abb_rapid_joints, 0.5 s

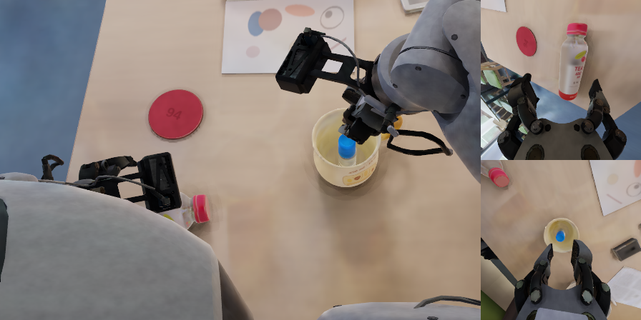R joints -66 -38 64 -112 -34 -31 76, 374 -218 143, 18 35 -92, 91 -42 3, 36. L joints 96 -70 -50 -129 103 -33 -76, 267 85 105, 44 -16 -89, -89 -24 -40, 101. Camera -5 -200 867, 40 16 -90, 6 -99 -14
T_ROB_R: MoveAbsJ [-66.3,-37.8,64.1,-112.2,-34.3,-31.2,76.1], vmax, fine, tool0;
T_ROB_R: g_MoveTo 36.3;
T_ROB_L: MoveAbsJ [95.9,-69.8,-50.4,-129.1,103.1,-33.2,-75.6], vmax, fine, tool0;
T_ROB_L: g_MoveTo 101.1;

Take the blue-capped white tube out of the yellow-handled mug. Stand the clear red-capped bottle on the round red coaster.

T_ROB_R: MoveAbsJ [-60.8,-35.4,56.4,-110.6,-33.0,-31.2,74.7], vmax, fine, tool0;
T_ROB_R: g_MoveTo 36.0;
T_ROB_L: MoveAbsJ [97.1,-71.2,-48.1,-128.5,105.7,-35.1,-76.5], vmax, fine, tool0;
T_ROB_L: g_MoveTo 100.4;
